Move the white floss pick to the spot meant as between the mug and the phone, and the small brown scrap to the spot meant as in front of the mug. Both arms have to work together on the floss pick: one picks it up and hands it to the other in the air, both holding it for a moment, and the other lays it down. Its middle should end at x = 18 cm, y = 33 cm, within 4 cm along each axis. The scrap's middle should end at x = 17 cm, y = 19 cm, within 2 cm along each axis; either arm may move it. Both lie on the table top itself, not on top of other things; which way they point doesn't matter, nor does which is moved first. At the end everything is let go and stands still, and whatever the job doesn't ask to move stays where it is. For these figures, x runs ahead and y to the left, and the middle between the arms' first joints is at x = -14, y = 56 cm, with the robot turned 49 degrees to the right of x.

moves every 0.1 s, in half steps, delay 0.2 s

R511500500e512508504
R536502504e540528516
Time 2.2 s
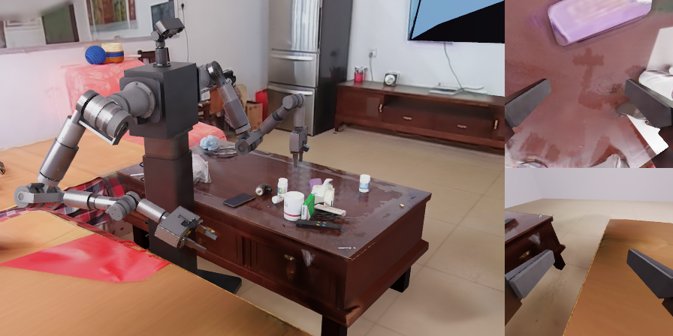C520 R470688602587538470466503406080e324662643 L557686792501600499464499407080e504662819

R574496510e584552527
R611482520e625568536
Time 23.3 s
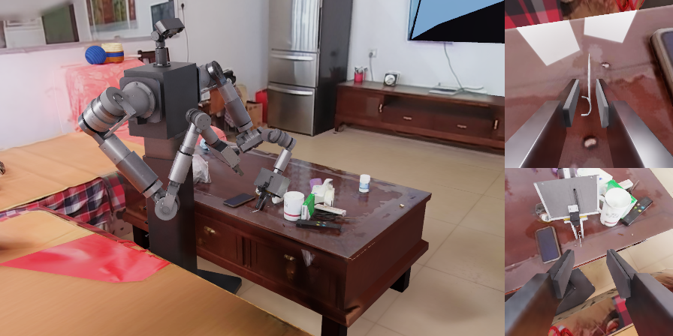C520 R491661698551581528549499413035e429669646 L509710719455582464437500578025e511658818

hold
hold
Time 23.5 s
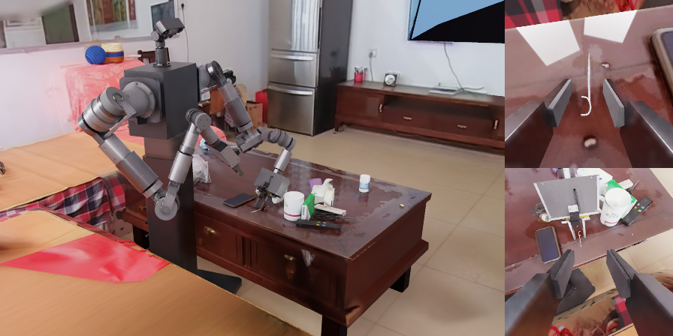C520 R491661698551581528549499413035e429669646 L509710719455582464437500578033e511658818

L500480500
L500460500
L499430522500500500516
L499406545500500500516
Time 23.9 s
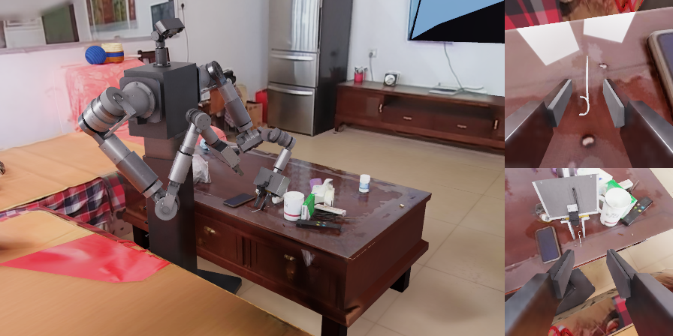C520 R491661698551581528549499413035e429669646 L509708719455582464437499578033e511658818

L502398554499500498505
L502398554
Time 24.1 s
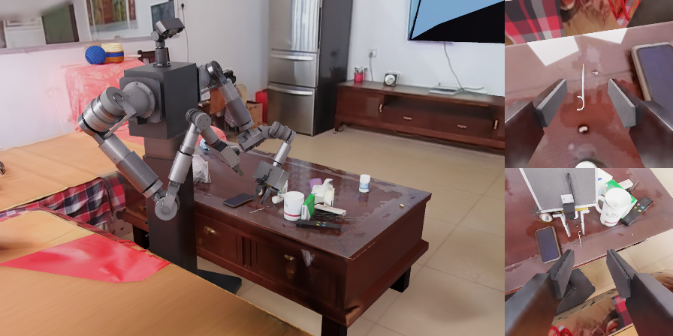C520 R491661698551581528549499413035e429669646 L508700722454582465437498578047e513656820

L504442530
L507484508
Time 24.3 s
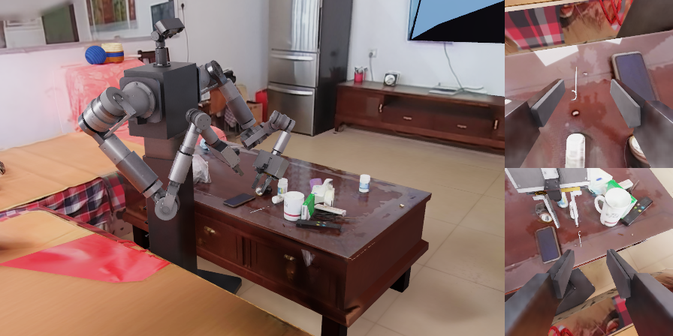C520 R491661698551581528549499413035e429669646 L508689727454582465437498578049e516653824

hold
hold
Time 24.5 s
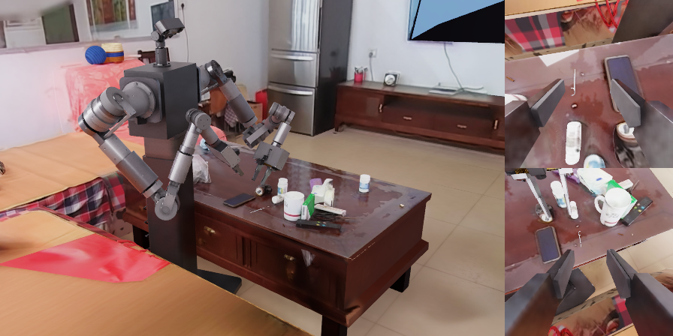C520 R491661698551581528549499413035e429669646 L508684730455582464437500578049e517651826

R504502501e500500500
R513506500498496501500e504498501
R525510498492490503500e513494500
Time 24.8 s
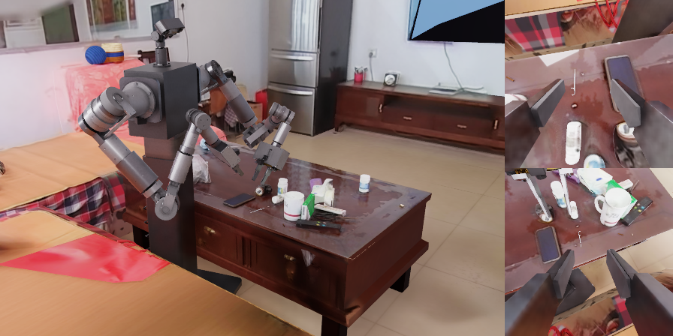C520 R491661698552581528549499413035e429669646 L508684730455582464437500578049e517651826

R538516495491486503500e519488500
R551520494489484504500e523486500
